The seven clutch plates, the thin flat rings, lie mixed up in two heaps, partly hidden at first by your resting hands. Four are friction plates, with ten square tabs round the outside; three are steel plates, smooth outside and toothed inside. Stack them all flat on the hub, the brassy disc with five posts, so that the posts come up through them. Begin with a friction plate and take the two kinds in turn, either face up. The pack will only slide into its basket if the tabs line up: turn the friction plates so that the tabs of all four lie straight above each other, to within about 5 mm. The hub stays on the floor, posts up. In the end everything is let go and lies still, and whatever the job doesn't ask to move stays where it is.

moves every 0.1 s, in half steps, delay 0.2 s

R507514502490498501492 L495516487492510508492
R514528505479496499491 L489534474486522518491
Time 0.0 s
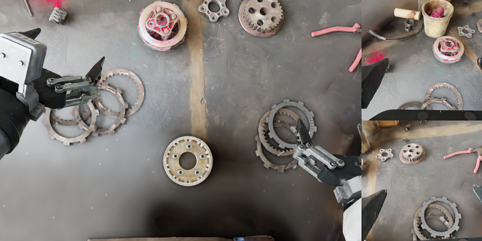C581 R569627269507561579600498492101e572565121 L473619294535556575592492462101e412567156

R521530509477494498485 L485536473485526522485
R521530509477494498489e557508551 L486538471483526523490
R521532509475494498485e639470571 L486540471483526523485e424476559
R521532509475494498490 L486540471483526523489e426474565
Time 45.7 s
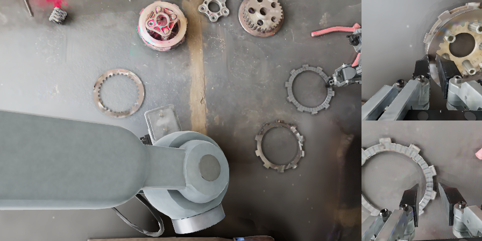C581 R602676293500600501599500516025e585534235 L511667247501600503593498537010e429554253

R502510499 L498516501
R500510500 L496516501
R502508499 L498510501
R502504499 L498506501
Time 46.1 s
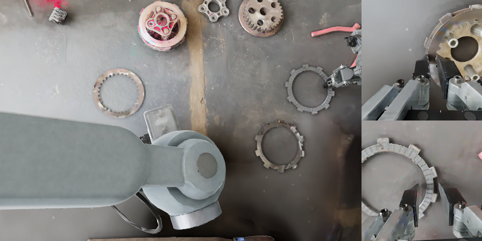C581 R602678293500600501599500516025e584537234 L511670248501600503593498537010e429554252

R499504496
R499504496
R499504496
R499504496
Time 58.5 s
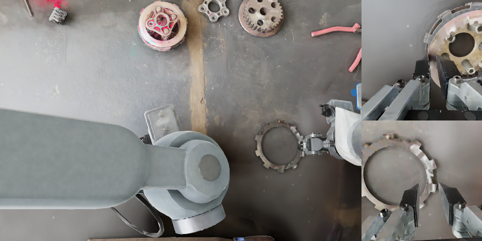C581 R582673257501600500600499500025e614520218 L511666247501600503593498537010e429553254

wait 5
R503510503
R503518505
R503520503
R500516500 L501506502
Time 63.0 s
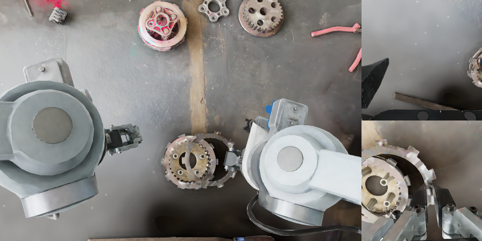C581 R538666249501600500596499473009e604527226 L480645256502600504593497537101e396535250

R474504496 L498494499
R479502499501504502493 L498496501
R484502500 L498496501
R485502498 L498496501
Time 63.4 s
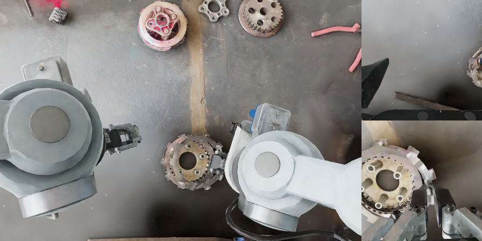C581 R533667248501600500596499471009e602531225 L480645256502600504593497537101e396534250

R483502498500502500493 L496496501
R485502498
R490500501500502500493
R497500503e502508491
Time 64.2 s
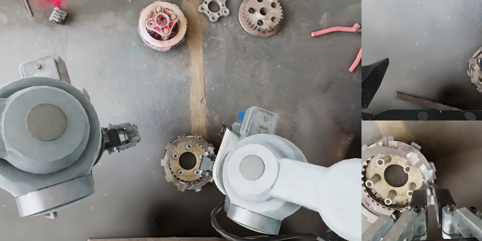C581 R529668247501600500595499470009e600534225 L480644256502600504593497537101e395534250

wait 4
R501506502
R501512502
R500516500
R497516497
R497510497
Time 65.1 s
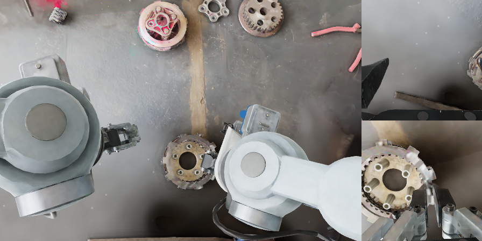C581 R530669248501600500595499469009e600534225 L480644256502600504593497537101e395534250

R497506497
R495504495
R495502495
R495502495
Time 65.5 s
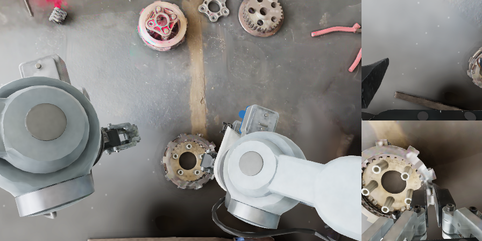C581 R530671248501600500595499469009e599535225 L480644256502600504593497537101e395534250

R497502497
R497502497
hold
hold
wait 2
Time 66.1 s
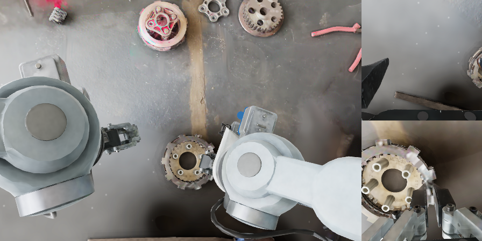C581 R530671247501600500595499470010e599535225 L480644256502600504593497537101e395534250

R500500500501500502518
R500500500501500502518
R504500499500500500514
hold
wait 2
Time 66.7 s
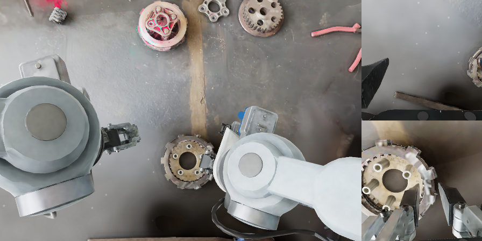C581 R530671248500600500595500470025e600535224 L480644256502600504593497537101e395534250

hold
R500490500
R500480500
R538458513
R577440525
R602432535502502499539
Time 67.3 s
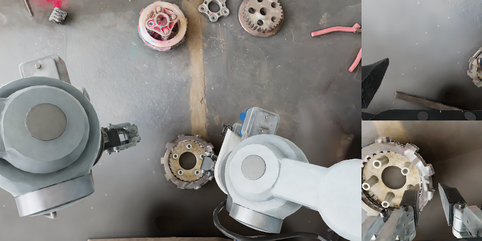C581 R535666248500600500595499470025e605530222 L480644256502600504593497537101e395534250

R594432529500502500539e569446449
R594434527500502500540e565452442
R593434532502500501540
R556446525502500501536
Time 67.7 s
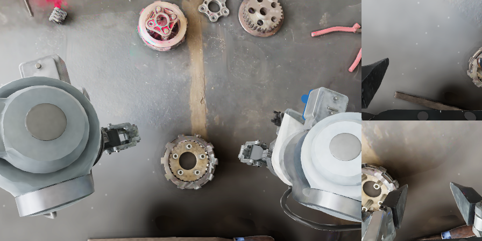C581 R553654252501600499595499469065e615521216 L480644256502600504593497537101e395534250

R521458515502502499524
R495478503501500502510
R499490504
R501498504
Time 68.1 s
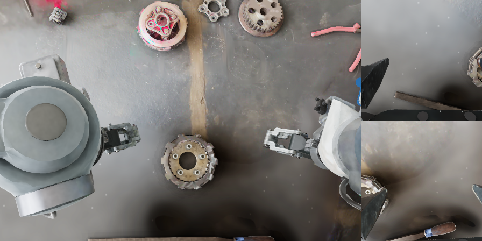C581 R560646255501600500595499469102e621515210 L480644256502600504593497537101e395534250

R499498504
R499498504
R499498504
R499498504
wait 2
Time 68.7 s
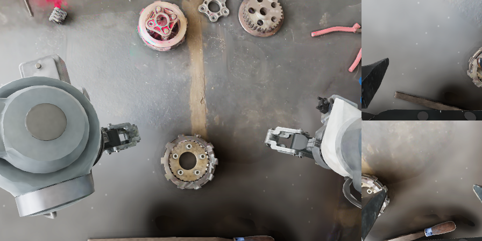C581 R560646255500600500595500469102e621514210 L480644256502600504593497537101e395534250

hold
hold
hold
hold
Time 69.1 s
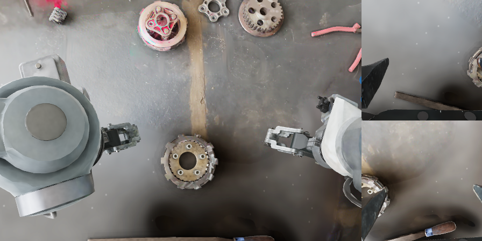C581 R560646255500600500595500469102e621514210 L480644256502600504593497537101e395534250

hold
hold
hold
hold
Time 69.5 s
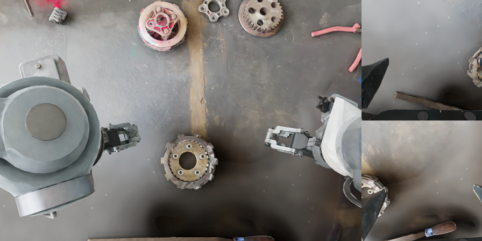C581 R560646255500600500595500469102e621514210 L480644256502600504593497537101e395534250

hold
hold
hold
hold
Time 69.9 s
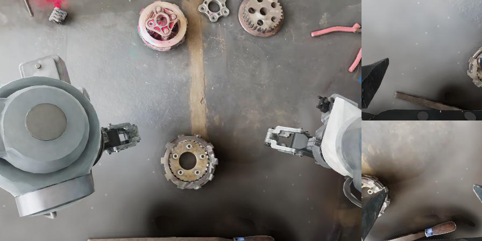C581 R560646255500600500595500469102e621514210 L480644256502600504593497537101e395534250

done
